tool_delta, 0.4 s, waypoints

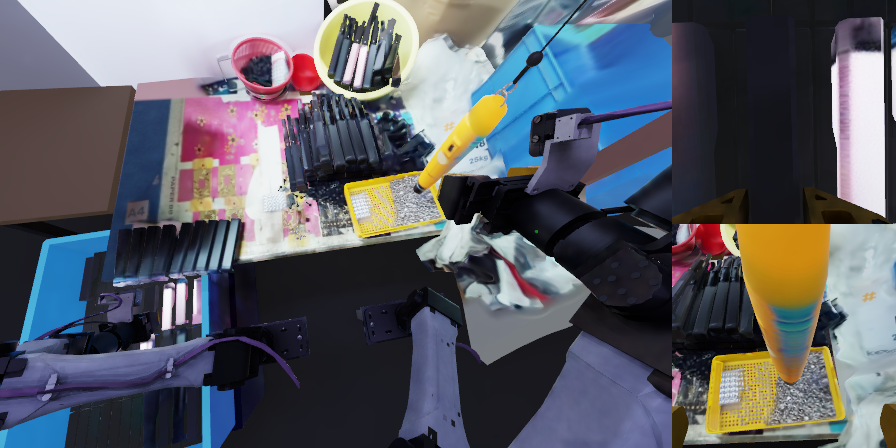R 229 262 175, -11 54 83, 99 -1 14, 93. L -480 737 -22, -7 93 37, 98 0 19, 22. Camera 565, 7 93 35, 100 -8 0

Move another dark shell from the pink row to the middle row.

R500500500 L515522435495500498489
